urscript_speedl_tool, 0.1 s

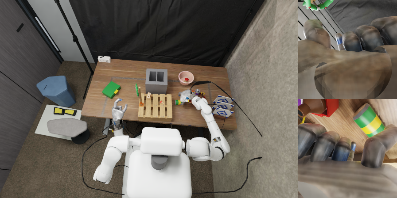R 315 1298 699, -4 100 -1, 2 -1 -100, 76, tips -56 -127 219, -61 -221 220, -19 -163 136, 2 -167 131, 22 -172 125. L -187 1079 553, 71 -32 63, -70 -16 70, 41, tips -44 137 216, -46 199 218, -11 152 137, 10 155 132, 31 158 127. Camera 1379, 0 88 48, 100 -1 0

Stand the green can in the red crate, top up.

speedl(in_tool([0.033, -0.011, 0.013, 0.07, 0.04, -0.05]), a=5) # right
rq_move(45) # right
set_thumb([0.000, 0.000, 0.000]) # right
set_index([0.000, 0.000, 0.000]) # right
set_middle([0.000, 0.000, 0.000]) # right
set_ring([0.000, 0.000, 0.000]) # right
set_little([0.000, 0.000, 0.000]) # right
speedl(in_tool([0.000, 0.000, 0.000, 0.00, 0.00, 0.00]), a=5) # left
rq_move(141) # left
set_thumb([0.000, 0.000, 0.000]) # left
set_index([0.000, 0.000, 0.000]) # left
set_middle([0.000, 0.000, 0.000]) # left
set_ring([0.000, 0.000, 0.000]) # left
set_little([0.000, 0.000, 0.000]) # left
